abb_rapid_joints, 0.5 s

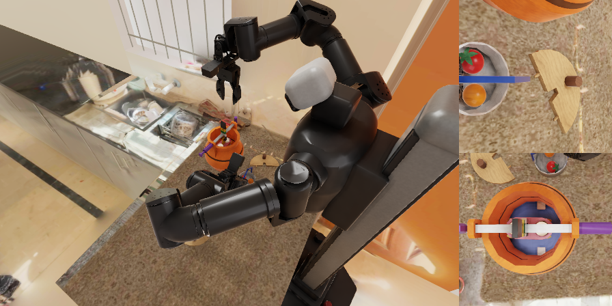R joints -127 -23 105 -97 -40 65 78, 465 -81 367, 0 -2 -100, 100 6 0, 55. L joints 90 120 50 -128 56 14 -2, 281 31 68, 9 -72 -69, -99 -12 0, 6. Camera -93 565 987, 43 -50 -75, -76 -65 0
T_ROB_R: MoveAbsJ [-126.9,-22.5,105.4,-97.0,-39.8,65.1,78.3], vmax, fine, tool0;
T_ROB_R: g_MoveTo 54.9;
T_ROB_L: MoveAbsJ [90.3,120.1,50.1,-128.5,55.6,13.9,-2.5], vmax, fine, tool0;
T_ROB_L: g_MoveTo 5.7;

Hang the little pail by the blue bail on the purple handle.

T_ROB_R: g_MoveTo 55.5;
T_ROB_L: MoveAbsJ [86.0,116.8,50.6,-132.0,56.6,16.5,-5.7], vmax, fine, tool0;
T_ROB_L: g_MoveTo 0.0;
